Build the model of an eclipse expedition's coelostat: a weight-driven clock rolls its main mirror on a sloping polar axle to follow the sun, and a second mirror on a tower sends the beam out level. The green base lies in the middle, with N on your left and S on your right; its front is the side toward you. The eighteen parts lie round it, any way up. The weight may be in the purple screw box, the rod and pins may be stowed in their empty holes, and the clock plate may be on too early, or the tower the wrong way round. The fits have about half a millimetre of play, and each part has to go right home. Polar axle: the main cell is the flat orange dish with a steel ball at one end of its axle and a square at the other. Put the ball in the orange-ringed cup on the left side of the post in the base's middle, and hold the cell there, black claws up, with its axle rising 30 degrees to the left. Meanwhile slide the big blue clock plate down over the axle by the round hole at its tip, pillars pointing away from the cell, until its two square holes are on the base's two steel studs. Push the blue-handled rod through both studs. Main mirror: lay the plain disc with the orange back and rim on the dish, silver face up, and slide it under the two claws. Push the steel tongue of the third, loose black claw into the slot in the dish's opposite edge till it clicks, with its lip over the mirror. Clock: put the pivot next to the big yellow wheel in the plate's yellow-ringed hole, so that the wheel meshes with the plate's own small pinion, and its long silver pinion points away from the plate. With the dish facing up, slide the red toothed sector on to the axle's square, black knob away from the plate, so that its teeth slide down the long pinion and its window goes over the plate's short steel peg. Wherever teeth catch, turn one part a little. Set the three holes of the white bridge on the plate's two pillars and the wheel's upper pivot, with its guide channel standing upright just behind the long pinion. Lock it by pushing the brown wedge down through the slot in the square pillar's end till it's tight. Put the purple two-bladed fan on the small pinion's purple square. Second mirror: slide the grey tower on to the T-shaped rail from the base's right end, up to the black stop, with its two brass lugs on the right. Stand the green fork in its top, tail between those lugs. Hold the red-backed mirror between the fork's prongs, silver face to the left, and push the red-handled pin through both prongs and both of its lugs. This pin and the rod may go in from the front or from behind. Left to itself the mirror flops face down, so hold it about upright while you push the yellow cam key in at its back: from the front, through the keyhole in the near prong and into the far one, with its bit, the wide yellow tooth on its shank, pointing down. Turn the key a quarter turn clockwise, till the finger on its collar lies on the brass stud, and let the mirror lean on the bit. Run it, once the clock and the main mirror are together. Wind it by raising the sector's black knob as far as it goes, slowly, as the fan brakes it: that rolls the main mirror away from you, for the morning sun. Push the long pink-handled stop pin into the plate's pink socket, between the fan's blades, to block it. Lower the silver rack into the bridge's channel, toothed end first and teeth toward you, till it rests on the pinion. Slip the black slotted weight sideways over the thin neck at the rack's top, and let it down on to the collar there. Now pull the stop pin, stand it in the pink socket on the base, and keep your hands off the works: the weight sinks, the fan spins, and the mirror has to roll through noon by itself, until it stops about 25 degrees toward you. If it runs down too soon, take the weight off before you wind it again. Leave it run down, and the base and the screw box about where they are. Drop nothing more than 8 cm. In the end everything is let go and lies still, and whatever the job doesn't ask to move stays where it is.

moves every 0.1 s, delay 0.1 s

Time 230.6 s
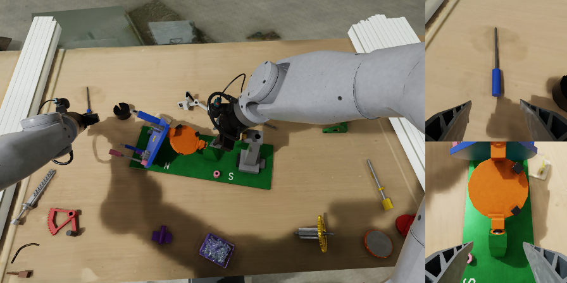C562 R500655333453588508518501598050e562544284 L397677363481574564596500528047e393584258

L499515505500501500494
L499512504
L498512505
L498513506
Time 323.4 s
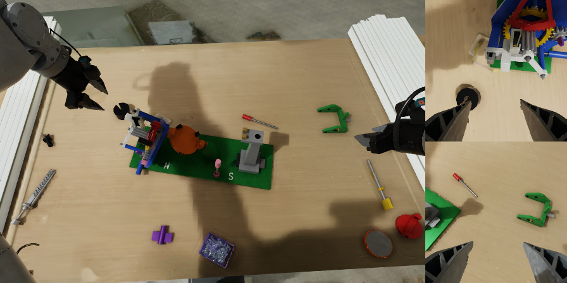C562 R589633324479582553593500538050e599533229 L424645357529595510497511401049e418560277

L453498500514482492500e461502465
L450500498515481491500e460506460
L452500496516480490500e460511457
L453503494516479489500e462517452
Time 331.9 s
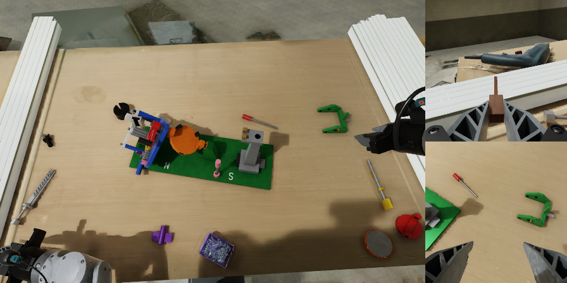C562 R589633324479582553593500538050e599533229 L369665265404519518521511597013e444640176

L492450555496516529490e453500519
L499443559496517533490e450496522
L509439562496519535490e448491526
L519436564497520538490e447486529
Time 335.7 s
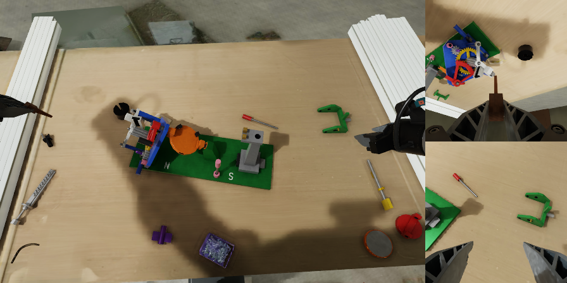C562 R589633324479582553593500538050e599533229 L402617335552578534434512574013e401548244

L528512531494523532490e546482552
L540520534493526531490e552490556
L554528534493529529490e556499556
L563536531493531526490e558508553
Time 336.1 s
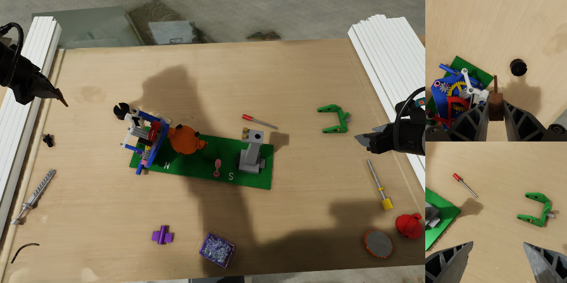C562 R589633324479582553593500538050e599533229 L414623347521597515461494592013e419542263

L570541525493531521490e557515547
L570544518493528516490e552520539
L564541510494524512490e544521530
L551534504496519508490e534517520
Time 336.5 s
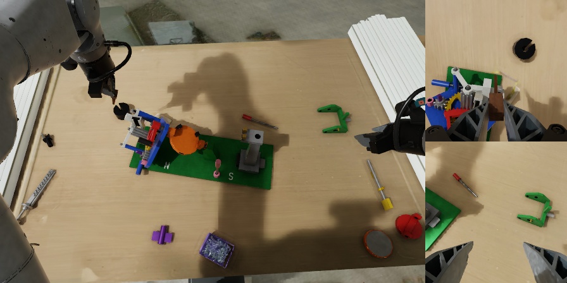C562 R589633324479582553593500538050e599533229 L441638356496600503503497600013e439547280

L531521501498512504490e521510511
L511508500499505502490e508505504
hold
hold
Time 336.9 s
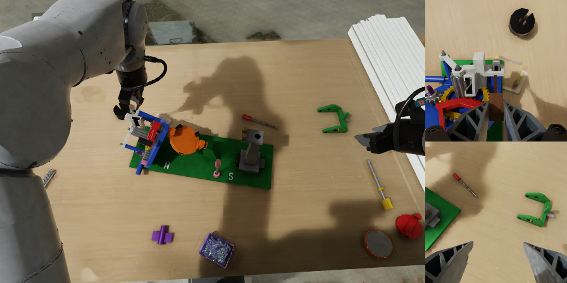C562 R589633324479582553593500538050e599533229 L452646357491600501518501598013e448551284

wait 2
L498504501500499502490e504501501
L496510501501500506490e511503503
L496512501501501507490e513503503
L498507499500501504490e508502502
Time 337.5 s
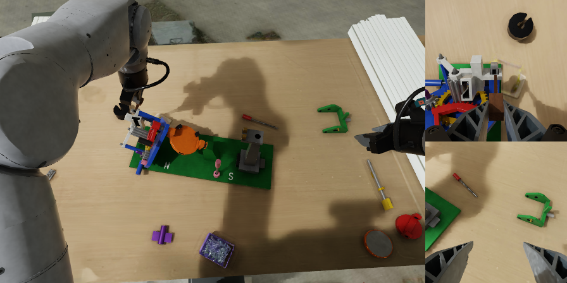C562 R589633324479582553593500538050e599533229 L451647358487599502517501598013e449551285

L499502499
L499501500
hold
hold
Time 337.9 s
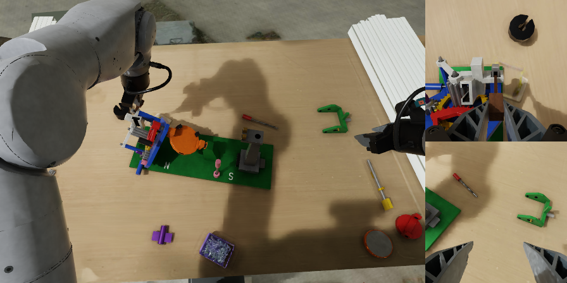C562 R589633324479582553593500538050e599533229 L451649357484599502518501598013e451552285

L499499500
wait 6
L499501500
L498503500
L498503500
L498504500
L497504500
L497504500
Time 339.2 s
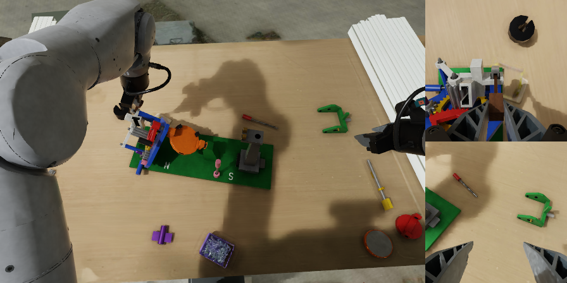C562 R589633324479582553593500538050e599533229 L450650357484599502518501598013e451552285

L497503500
L497504500
L497504500
L497504500
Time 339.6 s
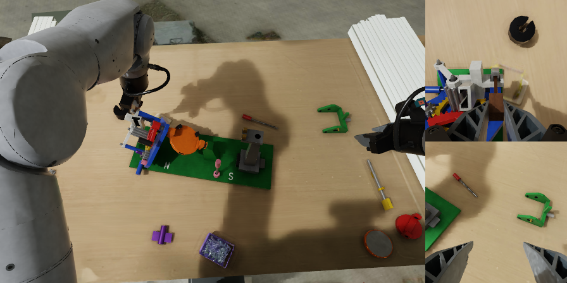C562 R589633324479582553593500538050e599533229 L449651358484599502518501598013e451553286

L497504501
L497504501
L496504500
L496504500
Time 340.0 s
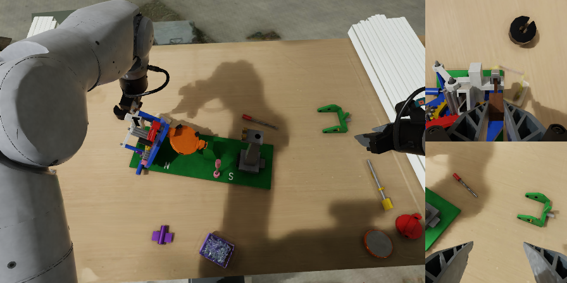C562 R589633324479582553593500538050e599533229 L449652358484599502518501598013e450553286

L497504500
L497504500
L497504500
L497503500
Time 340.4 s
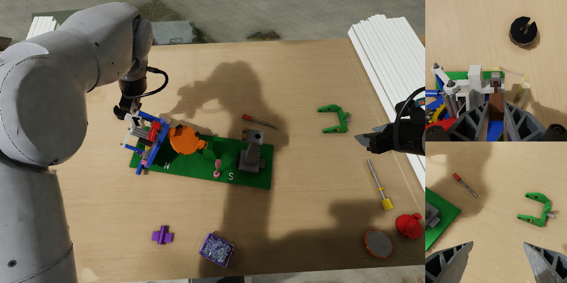C562 R589633324479582553593500538050e599533229 L448653358484599502518501598013e450554286

L497503500
L497503501
L497504501
L496504500
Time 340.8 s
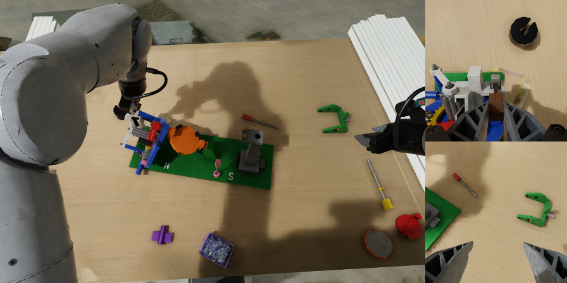C562 R589633324479582553593500538050e599533229 L447654358484599502518501598013e450554287

L496504500
L497504500
L498504500
L500500500
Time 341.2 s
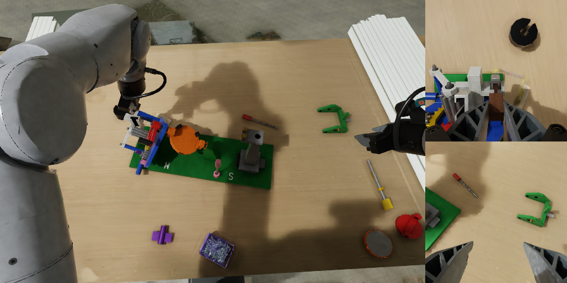C562 R589633324479582553593500538050e599533229 L447654358484599502518501598013e450555287

hold
hold
hold
hold
L499502500
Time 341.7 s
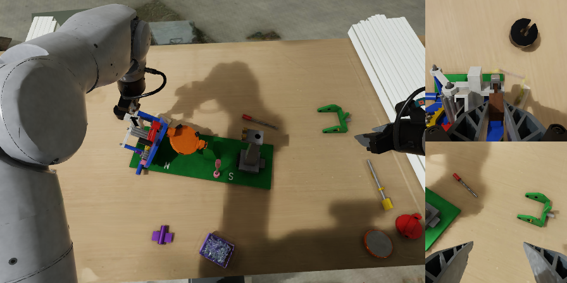C562 R589633324479582553593500538050e599533229 L447654358484599502518501598013e450555287

L499503500
L498504500
L498505500
L498506500
L498507500
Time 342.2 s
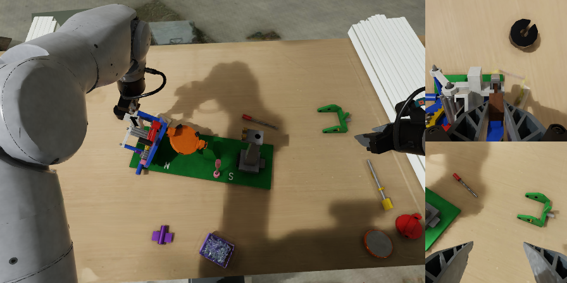C562 R589633324479582553593500538050e599533229 L447654358484599502518501598013e450555287

L500500500
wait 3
L500501500500500500515
L500501500500500500515
L500501500500500500512
hold
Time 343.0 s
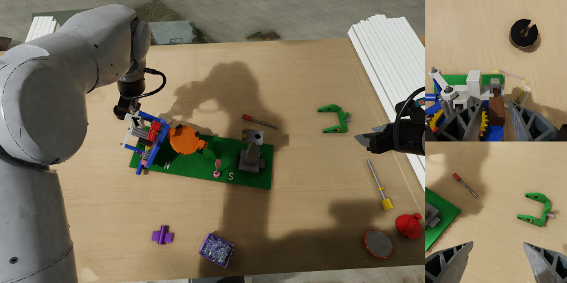C562 R589633324479582553593500538050e599533229 L446654358484599502518501598026e449555287

hold
hold
hold
L501494500
L502488500
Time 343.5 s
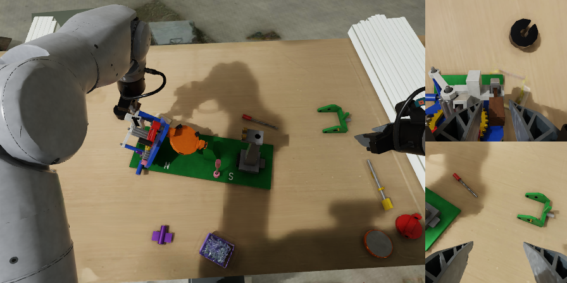C562 R589633324479582553593500538050e599533229 L446654358484599502518501598026e450555287

L502483500
L503482500
L505480500500500500518
L506479500500500500518
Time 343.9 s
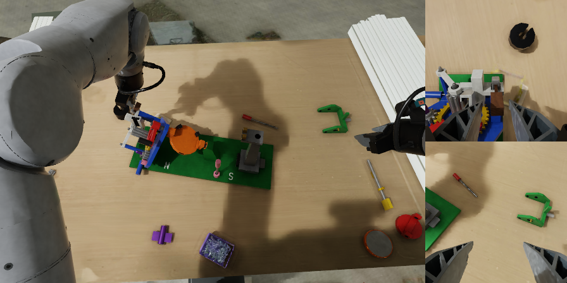C562 R589633324479582553593500538050e599533229 L447648358483599501517502598030e450552285

L506477501501500499515
L505476501501500499506
L503485501
L502494501
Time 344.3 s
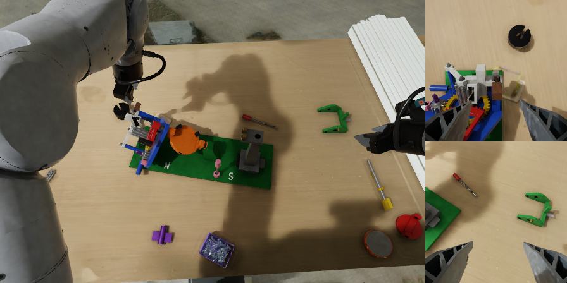C562 R589633324479582553593500538050e599533229 L448640358484599502517501599048e450549283

hold
hold
L503503499500501499460
L504506499499501498460
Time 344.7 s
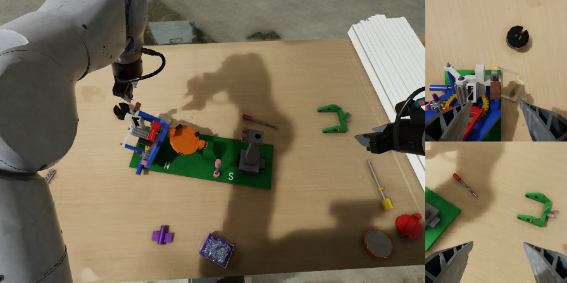C562 R589633324479582553593500538050e599533229 L449640358484599502517501598042e450549283

L504507499499500498464
L504507499500499498484
L503505499
L502505498500500498500
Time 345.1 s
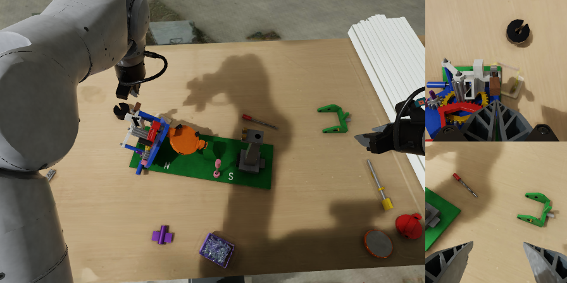C562 R589633324479582553593500538050e599533229 L450642358486599502518501598000e450550284

L502505499
L502505499499500498500
L503505499
L502505499
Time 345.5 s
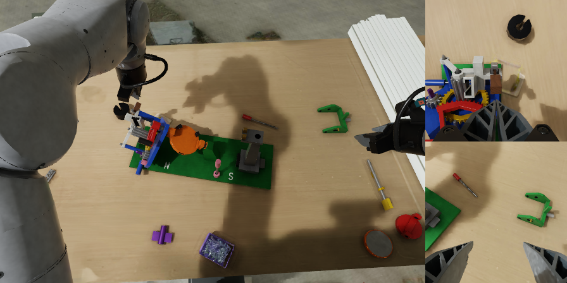C562 R589633324479582553593500538050e599533229 L451644357488599501518501598000e450550284

L502504500500500498500
L502504499
L501504499
L502504499
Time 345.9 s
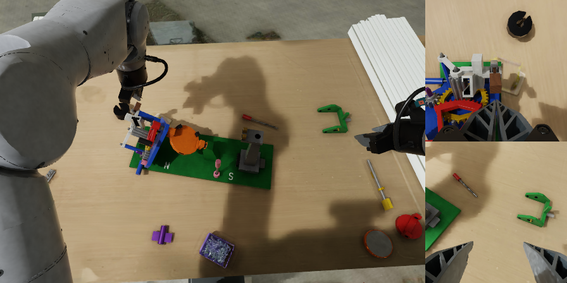C562 R589633324479582553593500538050e599533229 L452645357490599501518500598000e449551284

L501505499
L501505499500500498500
L501503499
L499503500
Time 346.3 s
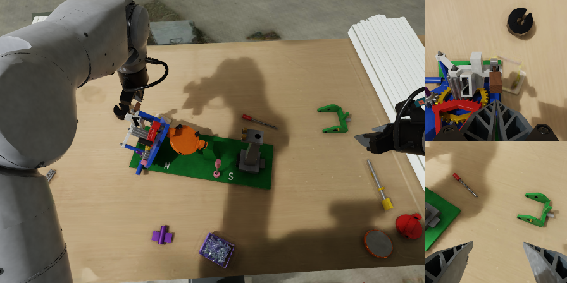C562 R589633324479582553593500538050e599533229 L452647357491600502518500598000e449551285

L499503500
L498504500
L498504500
L498504500
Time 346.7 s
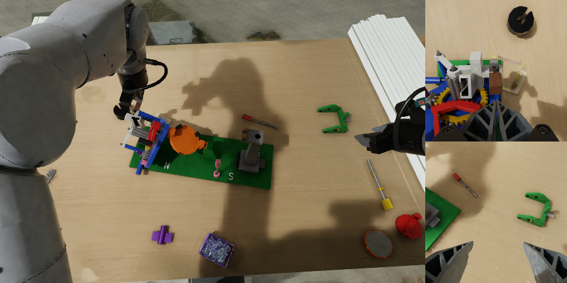C562 R589633324479582553593500538050e599533229 L452648357491600502518500598000e448551285

L498502500
hold
hold
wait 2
L498501500
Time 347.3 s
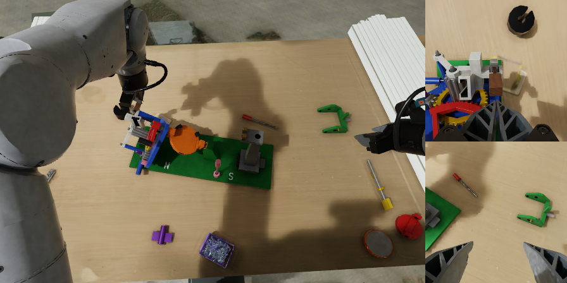C562 R589633324479582553593500538050e599533229 L452649357492600501518500598000e448552285

L498503500
L498502500
L498502500
L498503500
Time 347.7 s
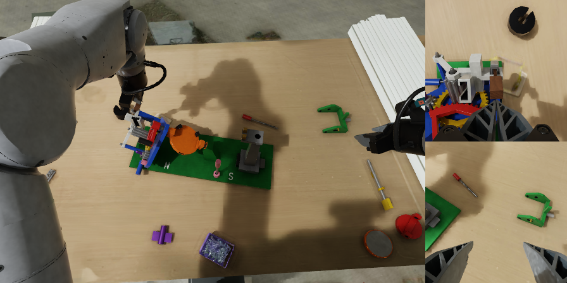C562 R589633324479582553593500538050e599533229 L451649357492600501518500598000e448552285

L499503500
L499503500
L498503500
L498502500
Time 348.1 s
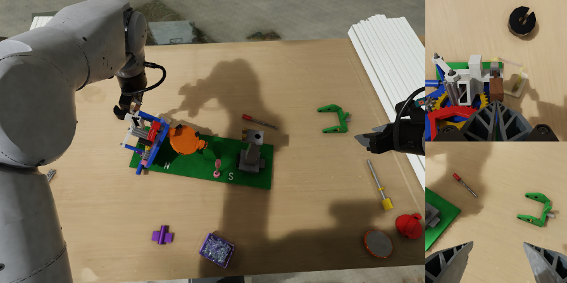C562 R589633324479582553593500538050e599533229 L451650357492600501518500598000e448553285

L498502500
L498503501
L498503500
L499501500
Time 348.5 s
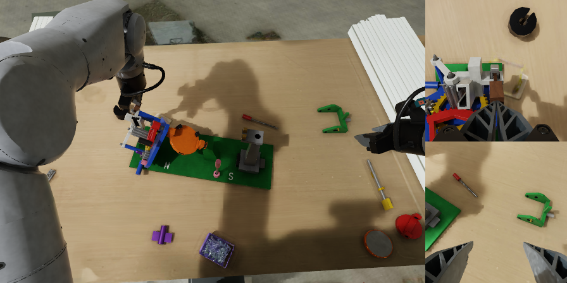C562 R589633324479582553593500538050e599533229 L450651358492600501518500598000e447553286

hold
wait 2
L505491499
L509483498
L511475500500500500527
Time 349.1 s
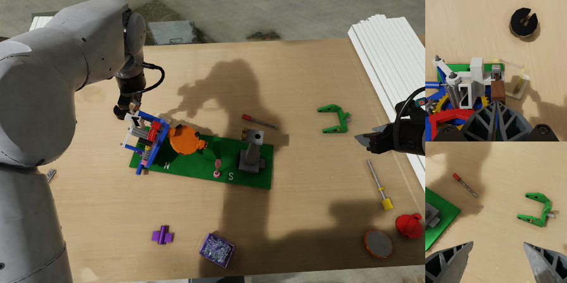C562 R589633324479582553593500538050e599533229 L450650357491600501518501598000e448552285

L510473500500500500527
L507471502501500500537
L505470502501500500521
L503481502501500500511
